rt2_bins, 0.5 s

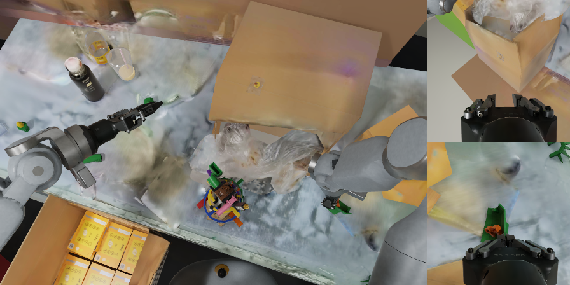R 319 -359 58, -17 -28 -95, -83 56 -2, 3. L 518 162 431, 59 -74 -32, 37 60 -71, 32. Camera 151 36 1158, 34 -1 -94, -4 -100 0

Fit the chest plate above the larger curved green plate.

0 131 138 171 150 135 107 255 128 128 128 128 128 128 177
